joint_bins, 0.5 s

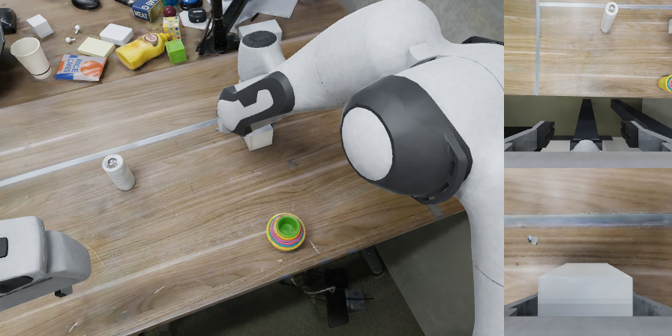R joints -1 45 6 -97 -6 142 52, 669 -201 43, 0 1 -100, 1 -100 -1, 65. L joints 0 -38 1 -159 0 120 45, 325 251 299, -3 -1 -100, 1 -100 1, 78. Camera 152 7 752, 49 -18 -85, -35 -94 0

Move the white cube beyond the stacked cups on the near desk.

127 128 129 127 128 130 127 255 128 128 128 128 128 128 128 255
